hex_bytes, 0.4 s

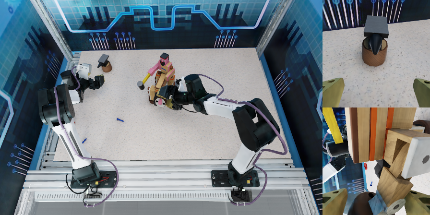R -11 800 504, -86 43 27, 42 90 -9, 64. L -373 863 699, 35 35 87, 93 -8 -35, 79. Camera 933, -2 87 49, 100 2 0

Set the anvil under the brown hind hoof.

8008008008008008004F28127F980B801807827247
